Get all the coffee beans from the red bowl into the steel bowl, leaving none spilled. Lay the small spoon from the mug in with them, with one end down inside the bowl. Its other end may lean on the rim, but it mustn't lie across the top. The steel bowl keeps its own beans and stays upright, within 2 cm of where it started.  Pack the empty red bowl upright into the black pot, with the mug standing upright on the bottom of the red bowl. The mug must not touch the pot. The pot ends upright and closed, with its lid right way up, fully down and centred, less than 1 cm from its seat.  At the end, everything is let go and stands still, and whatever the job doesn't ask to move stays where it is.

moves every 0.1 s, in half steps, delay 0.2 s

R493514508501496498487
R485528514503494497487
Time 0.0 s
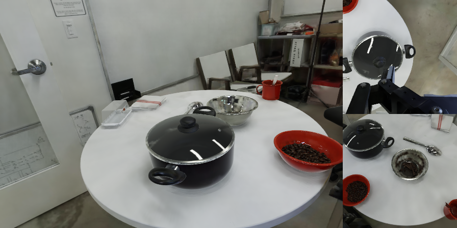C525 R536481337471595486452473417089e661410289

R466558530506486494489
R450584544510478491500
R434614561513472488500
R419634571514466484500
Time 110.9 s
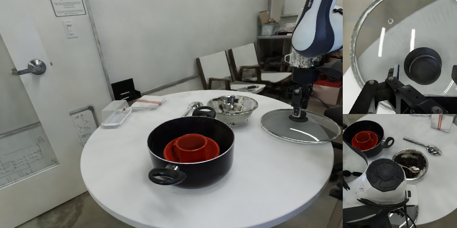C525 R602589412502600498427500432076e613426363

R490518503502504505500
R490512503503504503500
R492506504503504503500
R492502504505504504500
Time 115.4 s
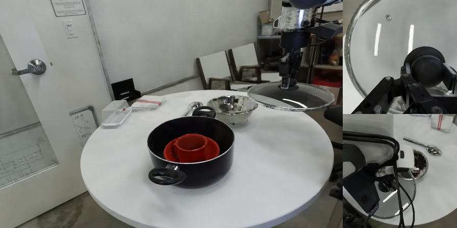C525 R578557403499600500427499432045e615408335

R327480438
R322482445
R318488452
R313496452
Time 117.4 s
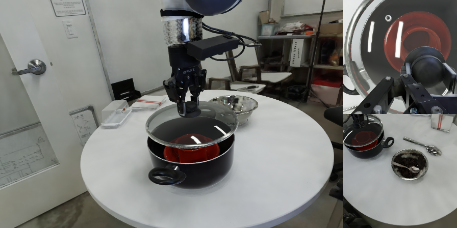C525 R500556373500600500426500433045e586419334

hold
hold
hold
R502496501
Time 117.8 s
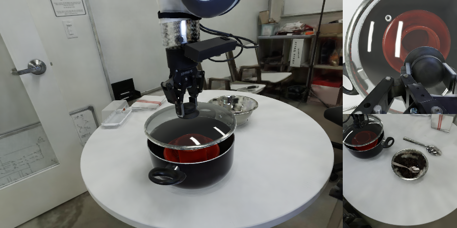C525 R500557372500600500426500433045e586420335

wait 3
R503510499
R501524496
R501536496
R501544496
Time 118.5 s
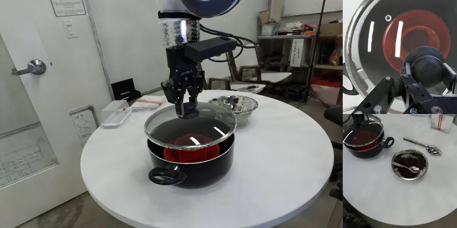C525 R500557372500600500426500433045e585420335

R497540497
R494538500
R493532502
R492528504
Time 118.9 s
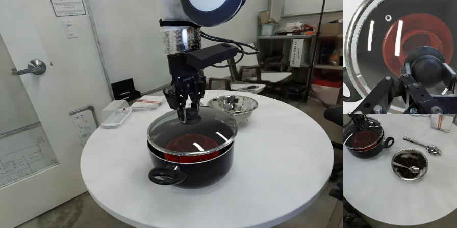C525 R501562371501600499426500433045e584422336

R492522506
R492522506
R492524506
R494526506
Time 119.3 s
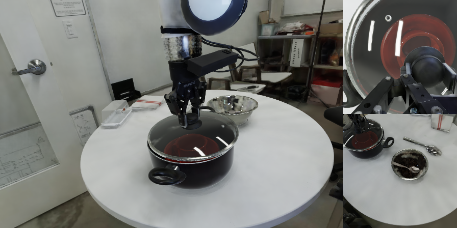C525 R501564371501600499426500433045e582423337

R494522506
R493518508
R493512508
R493510508
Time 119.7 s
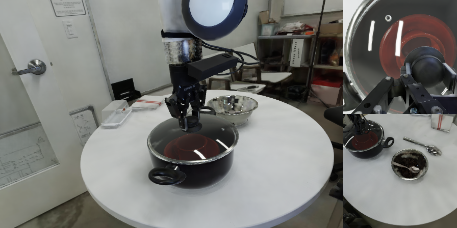C525 R501566371501600498426500433045e582424338

R493510508
R495510509
R495510507
R497510503
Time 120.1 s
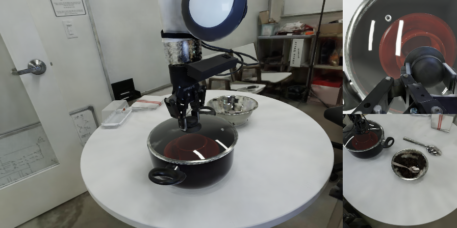C525 R500567371500600499426500433045e581424338

R498508499
R501504498
R501504498
R501504498
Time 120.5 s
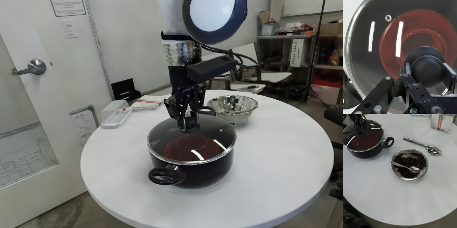C525 R500567372500600500426500433045e581425338

R501504498
R501504498
R501504498
R501504498
R501504498
R501504498
R501504498
R501504498
R501504498
R501504498
R501504498
R501504498
R501504498
R501504498500500500530
R501504498500500500530
R501504498500500500530
R502500501500500500523
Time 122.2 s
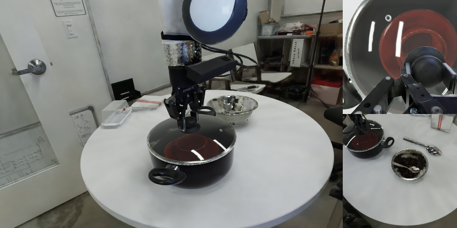C525 R500568372500600500426500433052e580425338

R501494503500500500514
R501488504500500500506
R501490503
R504490501
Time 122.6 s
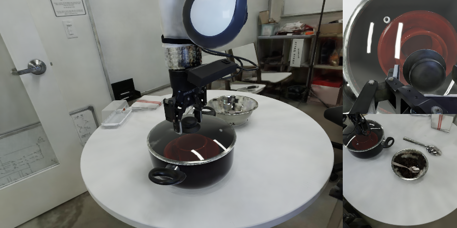C525 R499569372500600500426500433076e580425338

R504492499
R506494500
R507494498
R507494498
R505494498
R505494498
R505496498
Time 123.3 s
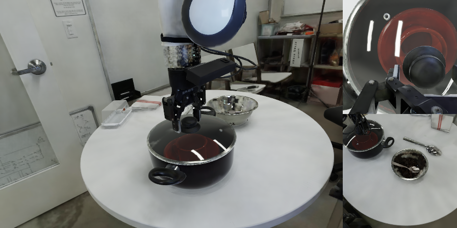C525 R499568372499600500426500433076e580425338

R505478498
R503460497
R511420493
R517386487
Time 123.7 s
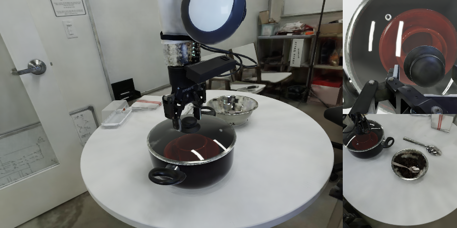C525 R500566372500600500426500433076e582423337

R537368475
R555360464
R560384464
R556410467
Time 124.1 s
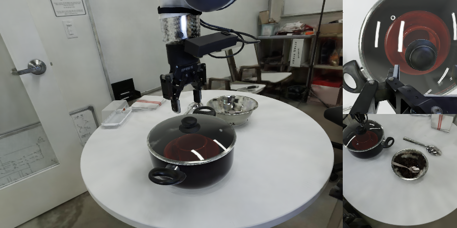C525 R502549371501600500425501434076e590416332

R538450475
R523480483
R510498489
R503506492
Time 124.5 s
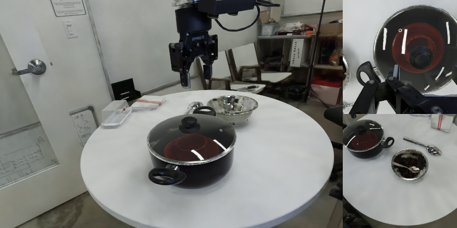C525 R508537368500600501425501434076e599409325

R498506495
R495504496
R494504498
R494502498
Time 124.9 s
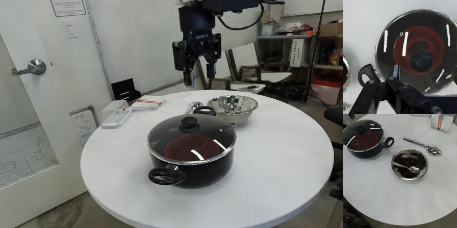C525 R509537367501600500426501433076e600409325

R496502501
R496502501
R496504501
R497504501
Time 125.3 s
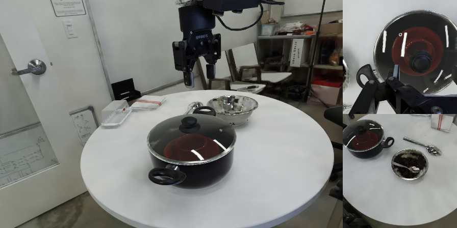C525 R509537367500600500426500433076e600409325

R497504501
hold
hold
hold
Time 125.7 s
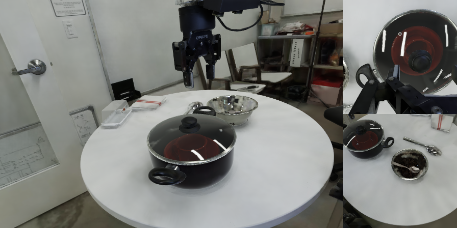C525 R509537367500600500426500433076e600409325

hold
hold
hold
hold
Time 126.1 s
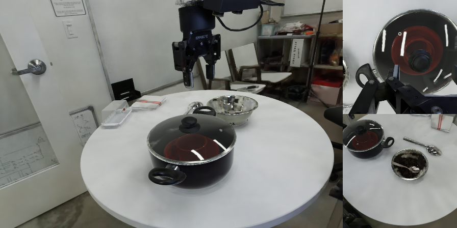C525 R509538367500600500426500433076e600409325

hold
hold
hold
hold
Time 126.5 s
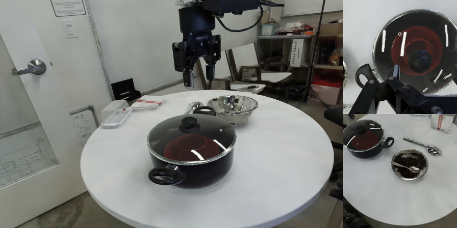C525 R509538367500600500426500433076e600409325

hold
hold
hold
hold
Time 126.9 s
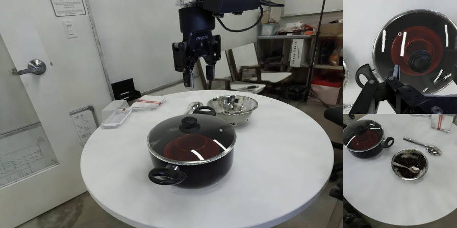C525 R509538367500600500426500433076e600409325

done
